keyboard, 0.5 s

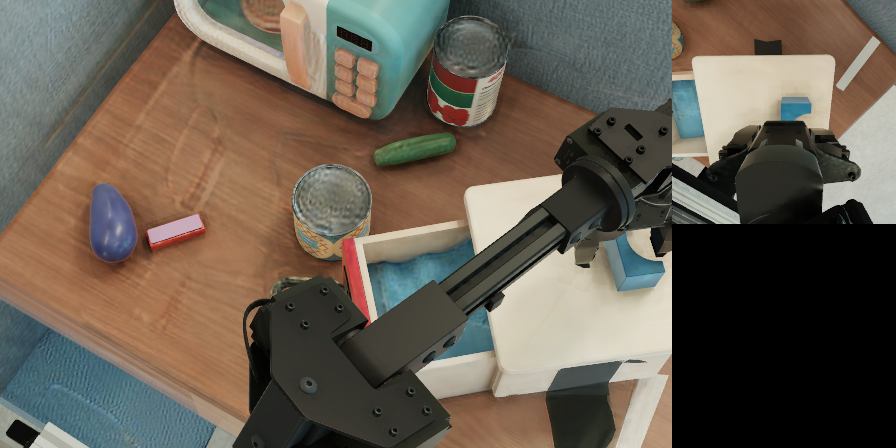R 205 718 327, -1 100 -1, 99 1 14, 48. Camera 853, 0 90 43, 100 0 0

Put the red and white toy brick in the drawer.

> a58 r23 w9 e14 x9
